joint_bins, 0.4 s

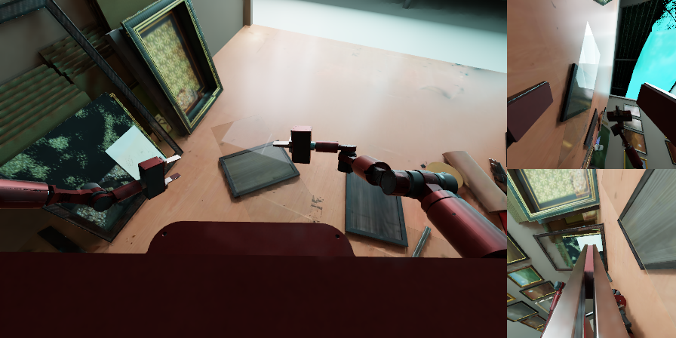R joints 156 -86 -88 17 86 73 -25, 693 -103 225, 25 94 -23, -28 -16 -95, 0. L joints -146 -54 32 68 -91 37 100, 589 318 185, 74 -58 -34, 27 -20 94, 92. Torso joints 15. Base. Camera 95 0 907, 56 -1 -83, 1 -100 1

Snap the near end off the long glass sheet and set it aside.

121 131 178 129 52 108 153 0 128 128 128 127 128 128 128 254 128 128 128 128
